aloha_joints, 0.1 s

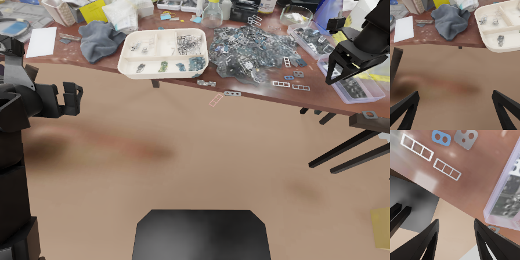R joints -70 58 75 -94 -80 -12 89, 559 -339 87, 0 0 -100, 38 -93 0, 47. L joints 0 -25 16 126 21 -3 -73, 499 349 109, 83 10 -55, 1 -99 -16, 99. Torso joints 120. Base. Camera 219 26 408, 50 0 -87, 0 -100 0
[-0.001, -0.430, 0.276, 2.207, 0.374, -0.046, -1.269, 0.99, -1.219, 1.010, 1.306, -1.633, -1.390, -0.216, 1.550, 0.47, 0.120, 0.000, 0.000, 0.000]

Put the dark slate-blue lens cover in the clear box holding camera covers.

[-0.001, -0.430, 0.276, 2.207, 0.374, -0.046, -1.269, 0.99, -1.219, 1.010, 1.306, -1.633, -1.390, -0.216, 1.550, 0.48, 0.120, 0.010, -0.002, 0.002]
